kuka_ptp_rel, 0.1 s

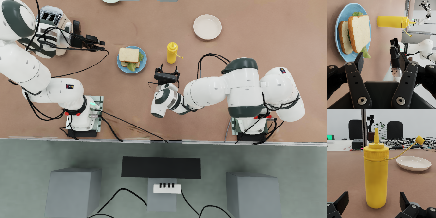R joints 104 42 -16 -111 -66 105 149, 254 -8 102, 95 -19 -25, -19 -98 1, 88. L joints 3 6 14 -153 -67 101 70, 339 388 168, -2 -94 -34, 0 -34 94, 63. Camera -255 26 1172, 21 0 -98, 1 -100 0

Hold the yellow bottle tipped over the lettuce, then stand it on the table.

END
